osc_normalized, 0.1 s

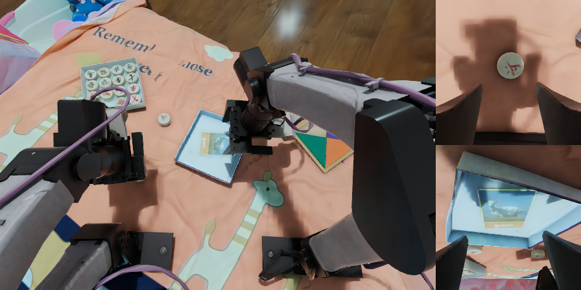R 275 -20 59, -1 19 -98, -100 -6 0, 87. L 171 214 72, 36 3 -93, 14 -99 2, 63. Camera 49 -11 601, 35 3 -94, 4 -100 -2

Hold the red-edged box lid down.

[0.000, -0.001, -0.012, 0.004, 0.011, -0.018, -1.00, 0.000, 0.000, -0.016, -0.002, 0.022, 0.004, -0.42]
